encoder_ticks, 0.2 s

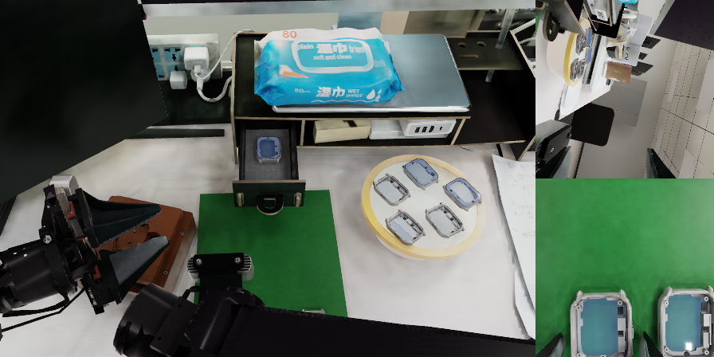R joints 63 122 87 -43 23 62, 257 57 17, 41 -3 -91, -2 -100 2, 43. L joints -5 81 31 40 61 -90, 322 127 183, 40 -91 -9, 22 0 98, 48. Camera 72 19 604, 59 -3 -80, -5 -100 0
2760,3439,3033,1555,2312,2751,43,1990,2971,2397,2501,2738,1023,48

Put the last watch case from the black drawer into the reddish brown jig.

2750,3390,3019,1554,2294,2744,42,1958,2989,2490,2314,2688,1164,42
